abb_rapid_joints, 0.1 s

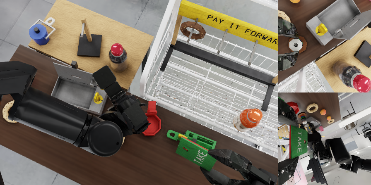R joints -19 -66 47 -111 19 -42 5, 306 -31 240, 11 99 -13, 41 7 91, 72. L joints -78 50 -116 -128 143 -59 79, 379 238 61, 20 28 -94, 83 -55 1, 31. Camera 190 89 985, 27 12 -96, 40 -92 0
T_ROB_R: MoveAbsJ [-19.0,-65.9,46.8,-111.1,18.5,-42.0,5.0], vmax, fine, tool0;
T_ROB_R: g_MoveTo 72.0;
T_ROB_L: MoveAbsJ [-77.8,49.6,-116.3,-128.2,142.9,-59.3,78.6], vmax, fine, tool0;
T_ROB_L: g_MoveTo 30.5;

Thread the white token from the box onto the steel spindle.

T_ROB_R: g_MoveTo 58.3;
T_ROB_L: MoveAbsJ [-77.1,48.8,-116.6,-127.3,142.9,-60.0,78.5], vmax, fine, tool0;
T_ROB_L: g_MoveTo 17.9;
